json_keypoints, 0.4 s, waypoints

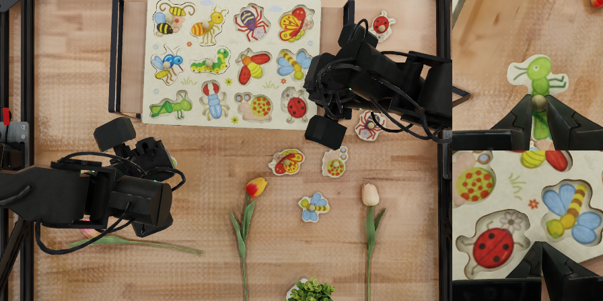R 119 -128 164, 19 52 -83, 94 -34 1, 0. L -20 142 141, 14 -29 -95, -92 -39 -2, 11. Camera 3 5 871, 1 1 -100, 0 -100 -1
{"right": {"points": [95.8, -190.5, 264.4, 109.6, -124.9, 164.3, 128.4, -131.8, 164.4]}, "left": {"points": [-37.0, 176.8, 254.3, -34.9, 136.2, 140.3, -6.1, 148.3, 140.8]}}

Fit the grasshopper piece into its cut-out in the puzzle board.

{"right": {"points": [95.8, -190.4, 264.3, 109.6, -125.0, 164.2, 128.4, -131.8, 164.3]}, "left": {"points": [24.0, 158.2, 314.8, 24.9, 120.2, 200.5, 44.6, 123.5, 201.3]}}
